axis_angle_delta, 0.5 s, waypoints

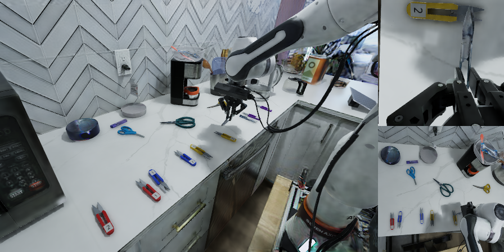R 423 -219 61, 1 0 -100, 100 5 1, 14. Camera 152 512 478, 48 -70 -53, -81 -59 5

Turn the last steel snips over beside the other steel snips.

position: 0.1 0.3 0.3; rotation: -0.02 0.04 1.00 28.4; gripper: 0.0
